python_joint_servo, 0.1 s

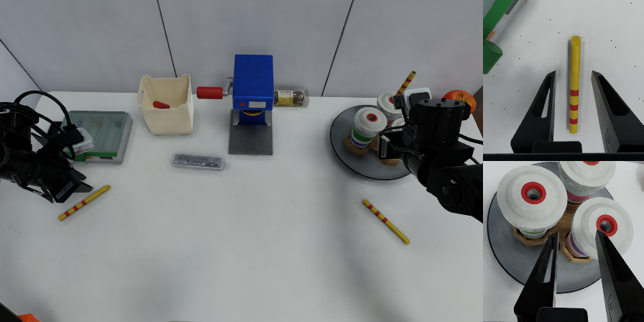R joints 8 101 -63 0 -15 -5, 436 -311 143, 80 -14 -58, -1 -97 22, 31. L joints 11 107 -75 45 -18 56, 336 348 61, 24 -25 -94, -72 -69 0, 31. Camera 56 0 656, 50 2 -86, 3 -100 0
right.servo_j([0.142, 1.755, -1.098, -0.002, -0.258, -0.079])
right.gripper.move(0.031)
left.servo_j([0.188, 1.875, -1.312, 0.785, -0.305, 0.985])
left.gripper.move(0.031)

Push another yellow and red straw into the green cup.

right.servo_j([0.129, 1.761, -1.229, 0.261, -0.207, -0.134])
right.gripper.move(0.032)
left.gripper.move(0.032)
